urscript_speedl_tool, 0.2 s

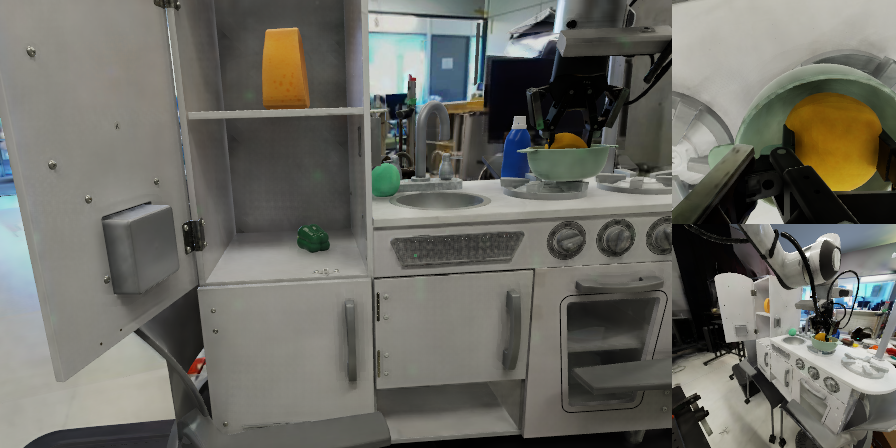R 368 66 729, 0 99 17, -99 -2 12, 51. Camera 231, -1 24 97, 100 4 0

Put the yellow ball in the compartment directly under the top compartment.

speedl(in_tool([0.029, 0.046, -0.171, 0.02, 0.01, 0.00]), a=5)
rq_move(222)
